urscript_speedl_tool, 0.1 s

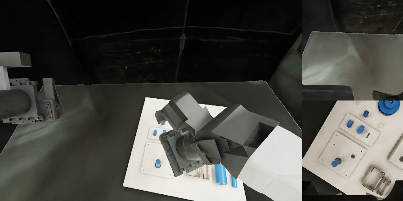R 81 429 110, -15 95 26, 92 3 39, 46. L -297 331 227, -6 69 73, 100 2 6, 74. Camera 546, -2 78 63, 100 2 0

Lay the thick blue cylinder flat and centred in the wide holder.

speedl(in_tool([-0.074, 0.124, -0.011, -0.17, -0.24, 0.60]), a=5) # right
rq_move(97) # right
speedl(in_tool([0.000, 0.000, 0.000, 0.00, 0.00, 0.00]), a=5) # left
rq_move(0) # left
